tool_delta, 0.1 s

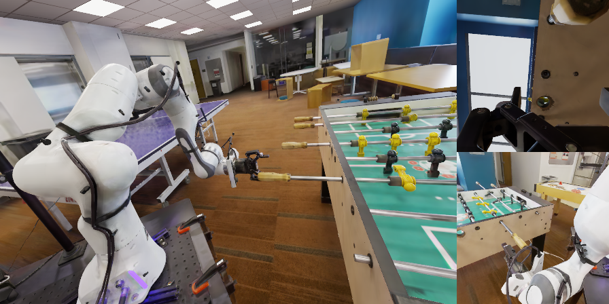R 114 415 703, 93 -5 -36, 2 100 -8, 88. Camera 490, -8 41 91, 98 19 0

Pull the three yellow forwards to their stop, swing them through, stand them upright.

R564503497494497518499
